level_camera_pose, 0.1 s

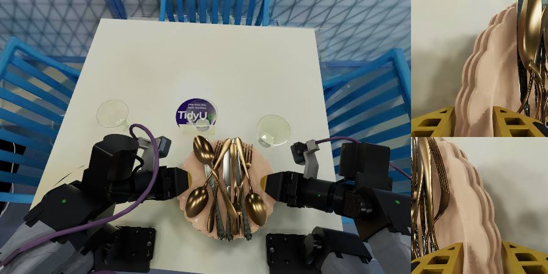R 137 495 82, -67 67 32, 72 70 4, 27. L -62 499 91, 71 67 23, 70 -71 -9, 27. Camera 574, -2 93 37, 100 2 0
R534624270433567532572570504027 L484625273571567523570429491027

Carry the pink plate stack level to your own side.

R533629273430562535568572509017 L488625275576559528564426481016
